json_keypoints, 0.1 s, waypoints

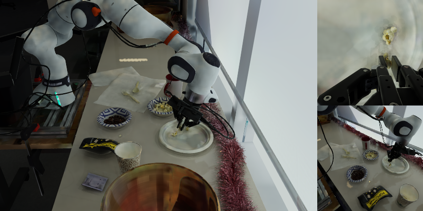R 584 -316 30, -26 17 -95, -79 53 31, 15. Camera 463 -1282 738, 2 85 -53, 100 -3 0
{"arm": {"points": [614.6, -336.4, 143.9, 597.5, -324.9, 24.4, 570.2, -306.4, 35.2]}}

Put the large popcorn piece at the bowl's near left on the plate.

{"arm": {"points": [615.6, -335.5, 142.2, 597.8, -324.8, 22.7, 570.1, -306.7, 33.5]}}
